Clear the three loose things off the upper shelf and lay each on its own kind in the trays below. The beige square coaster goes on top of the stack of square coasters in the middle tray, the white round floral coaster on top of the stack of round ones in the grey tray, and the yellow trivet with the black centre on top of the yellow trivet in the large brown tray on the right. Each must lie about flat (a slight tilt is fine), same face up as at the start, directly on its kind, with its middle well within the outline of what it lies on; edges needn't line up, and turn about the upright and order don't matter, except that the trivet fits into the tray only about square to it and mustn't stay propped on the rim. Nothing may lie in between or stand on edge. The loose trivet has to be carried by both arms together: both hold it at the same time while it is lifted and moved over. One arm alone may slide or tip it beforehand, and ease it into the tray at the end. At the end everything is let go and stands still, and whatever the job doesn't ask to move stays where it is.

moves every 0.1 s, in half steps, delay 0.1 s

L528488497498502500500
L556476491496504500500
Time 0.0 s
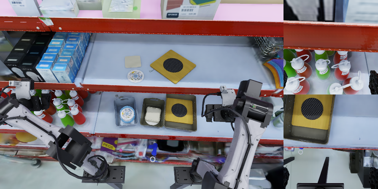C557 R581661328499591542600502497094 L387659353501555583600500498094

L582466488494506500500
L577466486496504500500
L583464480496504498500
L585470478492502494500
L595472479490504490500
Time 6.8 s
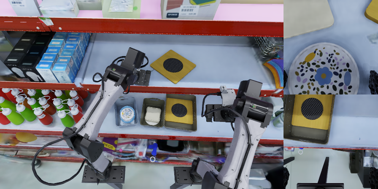C557 R581661328499591542600502497094 L496653377514574566598501479094

L494522502
L494526502
L494528500498504502466
L494528498496504502466
L494528496494504502483
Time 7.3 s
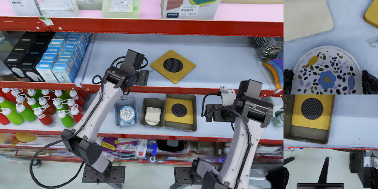C557 R581661328499591542600502497094 L496653378515571569598500478078

L492526494492504502483
L492524494492504502483
L492520496492504502490
L492500494492504502490
L492478494492504502490
L491460488494504502490
L491446482
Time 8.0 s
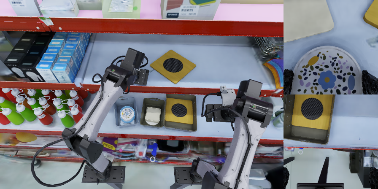C557 R581661328499591542600502497094 L496650378514572568598501479078

L486448467
L486452457494504502490
L490476464492504502490
L493498476492504502490
L499514486492504502490
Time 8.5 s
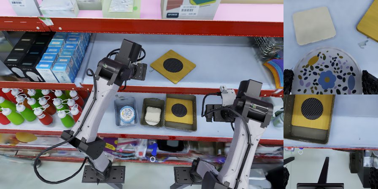C557 R581661328499591542600502497094 L494640373515571569598500479078

L504512492494504500490
L506510496
L506508498
L506508498
L504506498
L504506500
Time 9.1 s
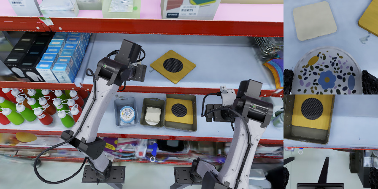C557 R581661328499591542600502497094 L493641372514573567598501479078

L502504500
L502504500
hold
hold
hold
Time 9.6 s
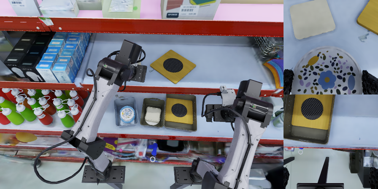C557 R581661328499591542600502497094 L494642372515573566597500478078

hold
L495498472506498500490
L491496442512496499490
L486484417520494495490
L483452441528490491490
L473450441529486489490
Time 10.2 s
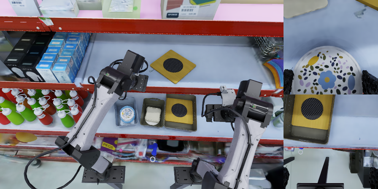C557 R581661328499591542600502497094 L494647362515575564597502474078

L475462447530482491490
L477478435526482493490
L473482433528478491490
L463488438529474487490
L464490462525476489490
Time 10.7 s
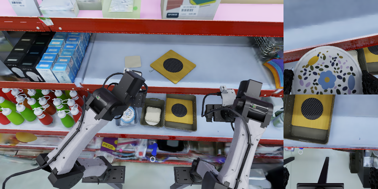C557 R581661328499591542600502497094 L492647344515568572597504476078

L465508480521476489490
L470526491518476489490
L476528495514480489490
L478528505511482487490
L481530517513482485490
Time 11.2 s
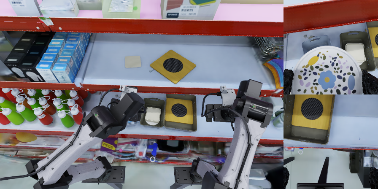C557 R581661328499591542600502497094 L488658339510567574598505482078

L481546519509484488490
L481552523508484490490
L485550525507486488490
L489554525507488486490
L495528520509492486490
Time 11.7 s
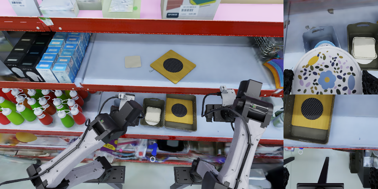C557 R581661328499591542600502497094 L485673340505569572599507487078

L497526522509492486490
L497530524509494486490
L491552524505492488490
L495532520508494490490
L499530522508496490490
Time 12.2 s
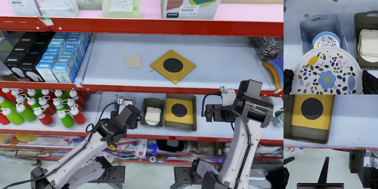C557 R581661328499591542600502497094 L482690341502573569599505491078

L501534526510496490490
L493548524506494492490
L497532522508496492490
L501522524510496492490
L503518526510496492490
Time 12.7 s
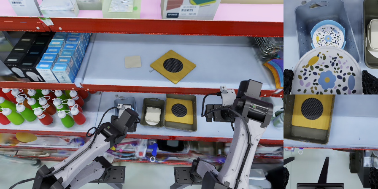C557 R581661328499591542600502497094 L481701343502574567600503493078

L499522524508496494490
L499518522506496494490
L501510522508496494490
L501504522508496494490
L501504520508496496490
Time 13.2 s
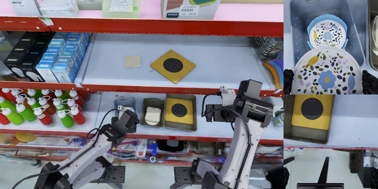C557 R581661328499591542600502497094 L481707344503575566600502494078

L499502518508496496490
L499504516506496496490
L497504516506496496490
L497500516506496496490
L499494516508498498490
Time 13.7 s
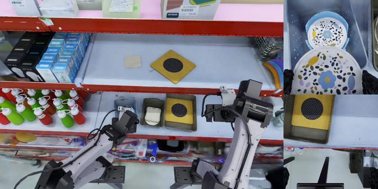C557 R581661328499591542600502497094 L480710344502575566600502494078

L499490516508498498490
L499488514508498498490
L499490512506496498490
L497490512506496498490
L496492510506496498490
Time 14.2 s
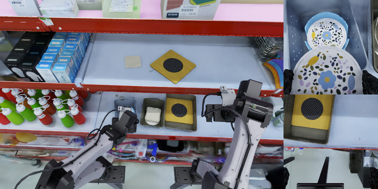C557 R581661328499591542600502497094 L481710345503575567600501494078

L496492508506498498490
L498496504
L498496502
L500496502
L500496502
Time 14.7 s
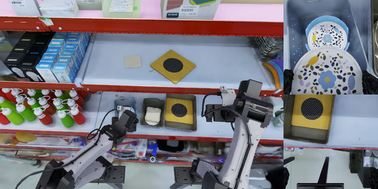C557 R581661328499591542600502497094 L480710346503573568600500495078

L498496500
hold
hold
hold
hold
